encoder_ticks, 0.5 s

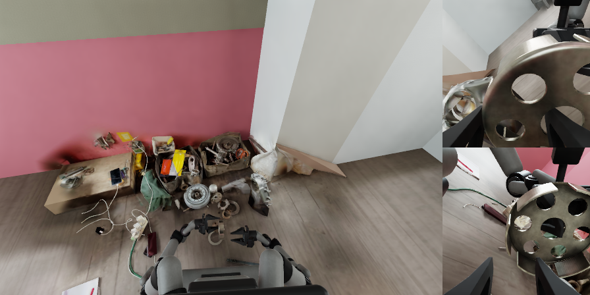R joints 1 41 -26 -78 9 -75 -56, 327 -81 207, 2 100 1, 77 -2 64, 34. L joints -1 30 -22 -88 5 -56 -59, 392 -6 255, -1 -100 0, -77 1 -63, 47. Camera -98 11 1354, 71 -5 -71, -7 -100 0
2058,2513,1753,1159,2153,1191,1416,34,2038,2394,1799,1047,2105,1412,1371,47

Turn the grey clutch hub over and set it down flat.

2059,2513,1752,1159,2154,1191,1416,34,2038,2393,1798,1044,2105,1411,1371,30
